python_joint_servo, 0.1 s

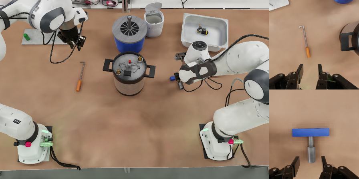R joints 10 -7 19 -162 8 155 11, 323 -354 78, 0 0 -100, 20 -98 0, 49. L joints -21 -18 -16 -125 -4 106 -19, 366 247 362, 0 0 -100, -27 -96 0, 35. Camera -288 -23 1250, 42 -2 -91, -2 -100 2
right.servo_j([0.167, -0.122, 0.334, -2.831, 0.140, 2.706, 0.193])
right.gripper.move(0.049)
left.servo_j([-0.371, -0.311, -0.288, -2.173, -0.076, 1.845, -0.326])
left.gripper.move(0.035)

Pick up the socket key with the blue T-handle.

right.servo_j([0.163, -0.089, 0.337, -2.832, 0.124, 2.738, 0.205])
right.gripper.move(0.050)
left.gripper.move(0.034)
